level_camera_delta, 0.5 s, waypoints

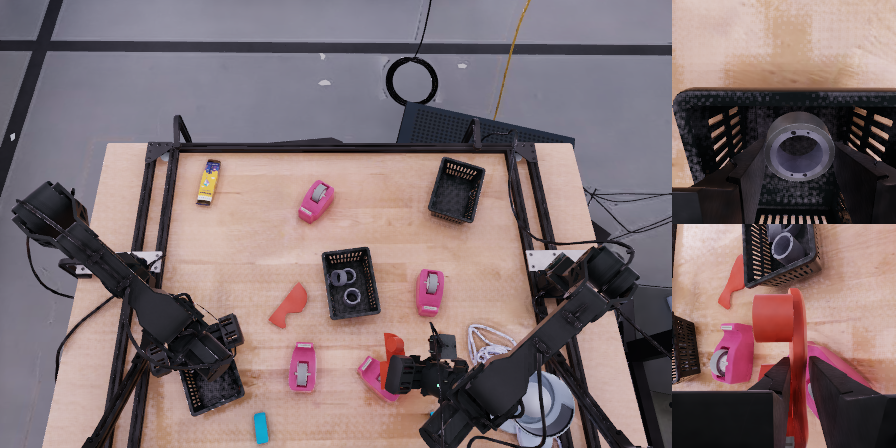R 148 935 121, -54 74 41, 82 57 6, 9. L -243 1018 147, 3 100 -8, 92 0 38, 41. Camera 1060, 2 92 40, 100 -3 0

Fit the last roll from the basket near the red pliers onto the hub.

R500500500500500500491 L500443501500500500459
